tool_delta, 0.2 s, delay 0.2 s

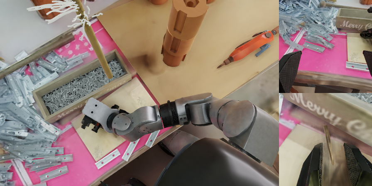R -145 740 145, -69 63 35, 45 1 89, 27. L -117 631 -78, -67 31 68, 71 2 70, 82. Camera 756, 0 96 27, 100 0 0

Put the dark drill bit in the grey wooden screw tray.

R501499502500502501499
